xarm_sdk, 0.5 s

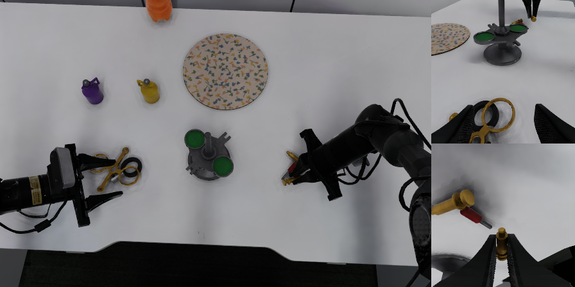R 309 -192 41, -20 46 -87, -93 -37 2, 9. L 285 188 68, 29 -86 -42, -95 -31 -2, 60. Camera 104 -28 872, 31 1 -95, 4 -100 0
right.set_servo_cartesian([308.7, -191.9, 41.5, 179.0, 30.0, -69.1])
right.set_gripper_position(79)
left.set_servo_cartesian([284.5, 187.7, 68.1, -177.8, -65.2, -73.8])
left.set_gripper_position(510)

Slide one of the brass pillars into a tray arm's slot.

right.set_servo_cartesian([311.7, -192.8, 51.6, 179.4, 29.8, -68.6])
right.set_gripper_position(0)
left.set_servo_cartesian([284.6, 187.7, 68.1, -177.7, -65.2, -73.9])
left.set_gripper_position(518)
